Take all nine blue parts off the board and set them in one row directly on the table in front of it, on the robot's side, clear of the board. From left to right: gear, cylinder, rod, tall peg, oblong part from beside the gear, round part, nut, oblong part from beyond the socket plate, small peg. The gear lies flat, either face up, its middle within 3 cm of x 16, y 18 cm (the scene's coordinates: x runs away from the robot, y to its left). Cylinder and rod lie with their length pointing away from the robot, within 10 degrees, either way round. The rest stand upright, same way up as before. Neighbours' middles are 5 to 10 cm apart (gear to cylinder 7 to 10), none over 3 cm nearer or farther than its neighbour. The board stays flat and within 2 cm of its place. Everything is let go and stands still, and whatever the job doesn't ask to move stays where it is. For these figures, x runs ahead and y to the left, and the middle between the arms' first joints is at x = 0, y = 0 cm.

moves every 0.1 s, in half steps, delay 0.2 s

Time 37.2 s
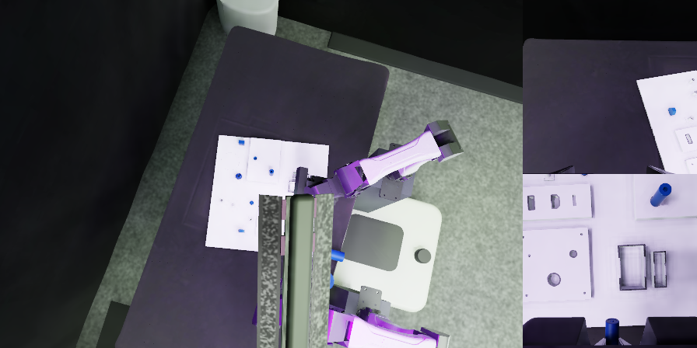C579 R551809291468595504513500599011 L502782220430568521527497596074

R539524379501526506490
R521548409499524506490
R507564437498522509490
R489560470496520511490
R481558490498516511490
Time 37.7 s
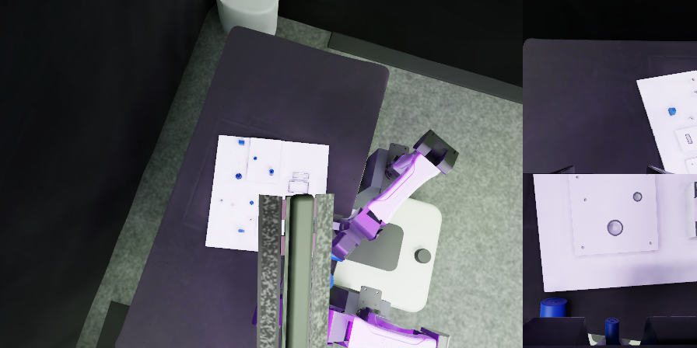C579 R564818264471596507517498598011 L502782220430568521527497596074

R478536495496510511490
R478518493496506511490
R477506491496504511490
R480506494498504511490
R485508499500502508490
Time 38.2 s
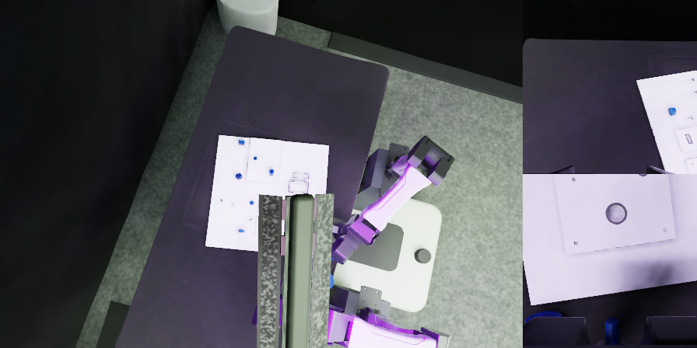C579 R564827264470595509524498597011 L502782220430568521527497596074

R488508503501502506490
R490506502
R488504501501502506490
R490502502
R490500502
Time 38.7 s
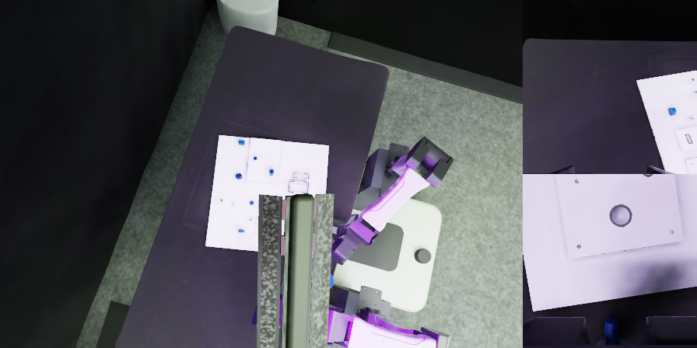C579 R563828264469595508524499597011 L502782220430568521527497596074

R490500502
R490498502
R490498502
R490498502
R491498504
R491498504
R492498502
R495498503
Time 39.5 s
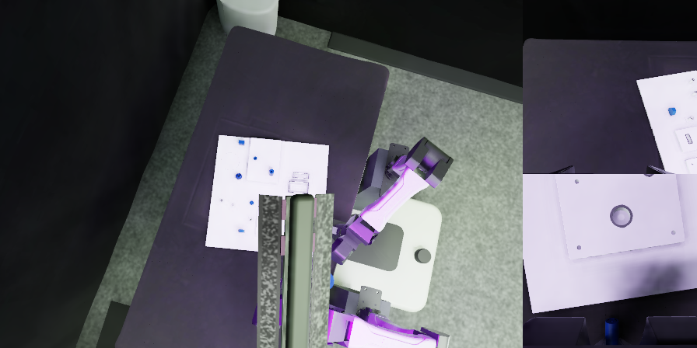C579 R563829264469595508524499597011 L502782220430568521527497596074

R495498503
R495498503
R495498503
R495498503
R496498501
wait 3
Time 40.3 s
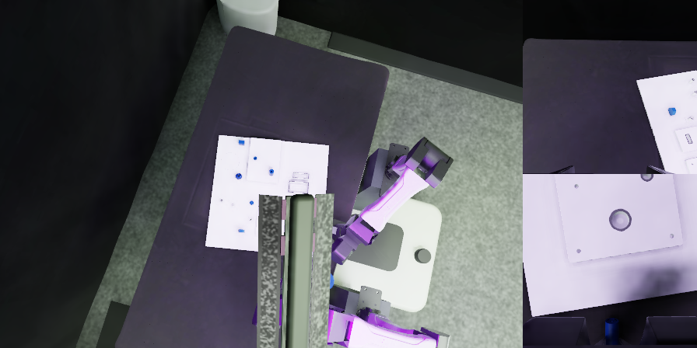C579 R562829264467594509525499597011 L502782220430568521527497596074

hold
R500498500498500500521
R500498500498500500521
R500498500498500500520
hold
hold
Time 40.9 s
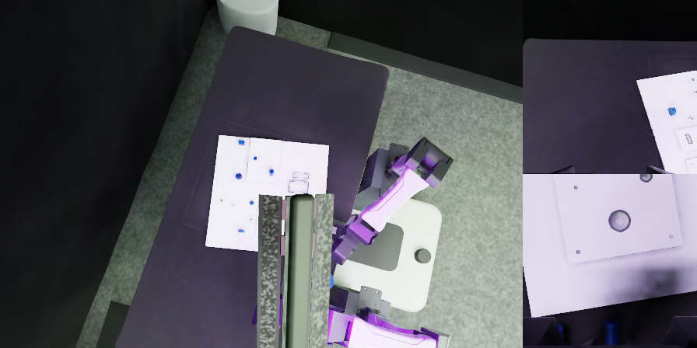C579 R562829264467594509525499597032 L502782220430568521527497596074

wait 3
R500480498
R500464498
R500432498
R499404494
R481382515499496506500
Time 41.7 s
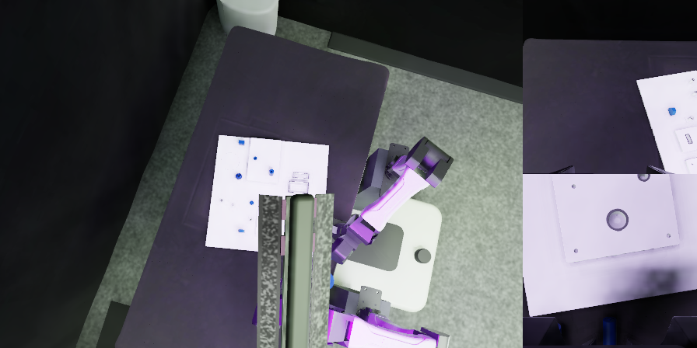C579 R563827265468594510525498597031 L502782220430568521527497596074

R472376541502496508500
R452410588509492514507
R433442623516490519507
R422474640519486522500
R416492639520480524500
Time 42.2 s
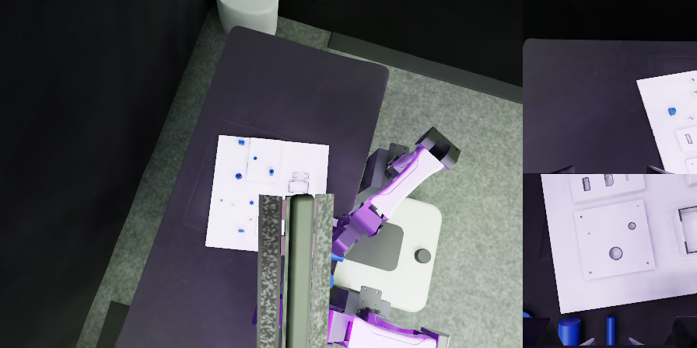C579 R554807272459591507526504597038 L502782220430568521527497596074

R408498629517474529500
R397492619514470534500
R390490606510466537500
R386490597508462537500
R392496577506458536500
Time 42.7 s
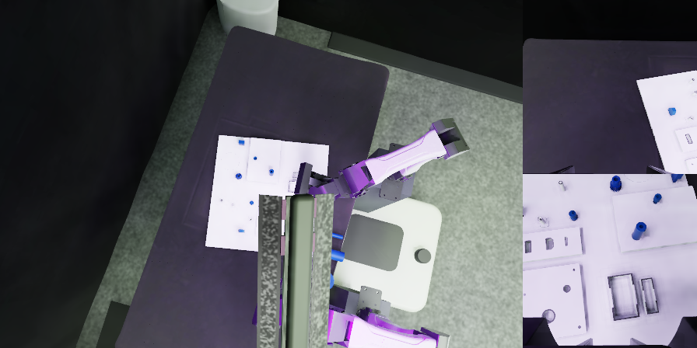C579 R539808302447583513522498598038 L502782220430568521527497596074

R398500559505458534500
R413512532504460526500
R427522512502464518500
R452518496503470512500
R471510490502480508500
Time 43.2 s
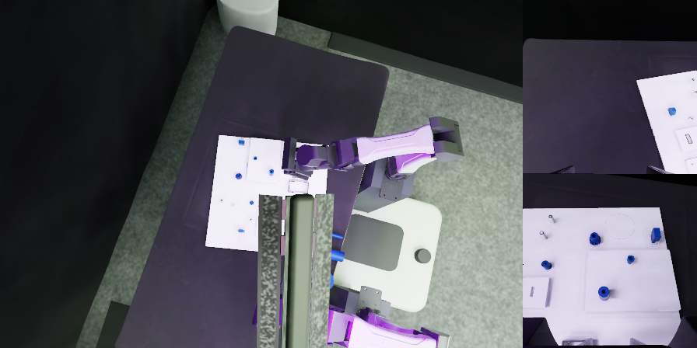C579 R524809317432573507509498600038 L502782220430568521527497596074

R485502489501486504500
R490504492500492502500
R495506495500494500500
R495508497
R497508497
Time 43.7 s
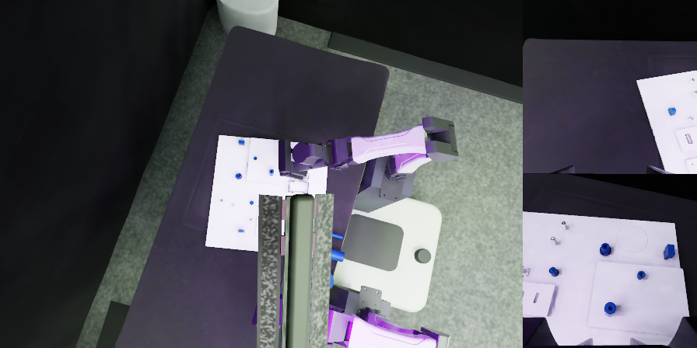C579 R520810316429570501500498600038 L502782220430568521527497596074

R497510497
R499510496
R499510496
R499510496
R499510496
R499510496
R500510498
R500508500
R500506500
